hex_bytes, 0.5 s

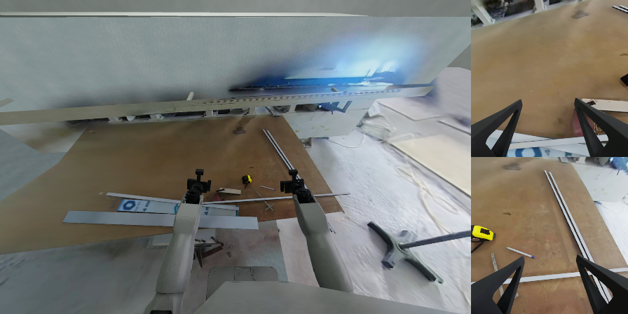R 341 738 430, 6 64 77, 99 -12 2, 89. L -216 734 433, -7 61 79, 99 15 -3, 89. Base. Camera 912, 0 76 65, 100 0 0

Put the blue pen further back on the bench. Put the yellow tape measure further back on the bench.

80080080080080080002C800800800800800800026946800800
